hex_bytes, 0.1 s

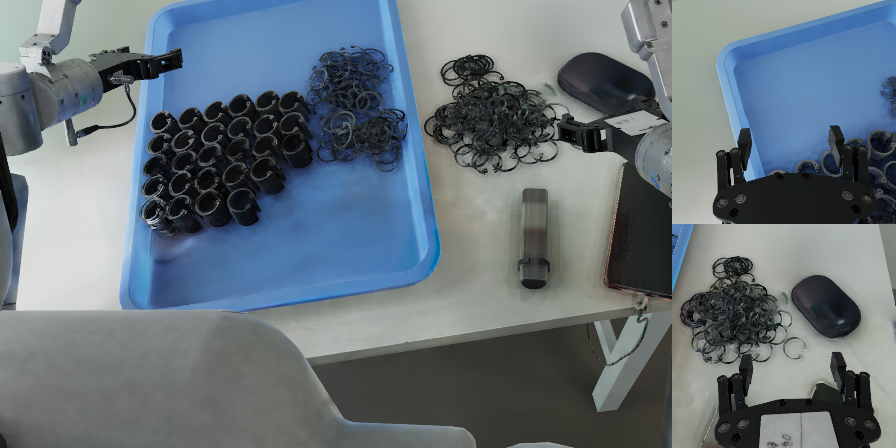R 182 592 463, -12 58 81, 99 0 16, 70. L -350 572 627, 21 55 81, 97 -2 -24, 70. Camera 703, -16 84 51, 98 18 0

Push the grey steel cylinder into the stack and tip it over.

7F77F07EE8397FE79A6E3800800800800800800000
